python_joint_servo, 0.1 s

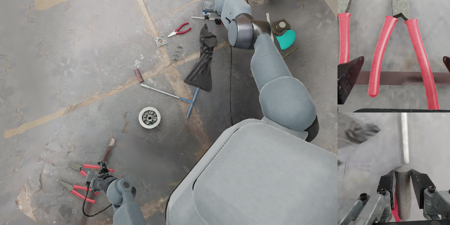R joints -13 53 -117 11 93 -9 -31, 441 -677 20, 14 -24 -96, 52 -81 28, 23. L joints 77 -58 -5 -90 -61 12 -41, 382 330 43, 56 23 -80, 40 -92 2, 98. Camera 156 46 1332, 11 -13 -98, -76 -65 0
right.servo_j([-0.232, 0.920, -2.038, 0.191, 1.631, -0.166, -0.543])
right.gripper.move(0.023)
left.servo_j([1.336, -1.008, -0.088, -1.572, -1.061, 0.209, -0.716])
left.gripper.move(0.098)

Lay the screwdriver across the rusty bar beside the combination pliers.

right.servo_j([-0.201, 0.896, -2.014, 0.248, 1.590, -0.169, -0.519])
right.gripper.move(0.000)
left.servo_j([1.367, -0.978, -0.116, -1.665, -1.095, 0.251, -0.764])
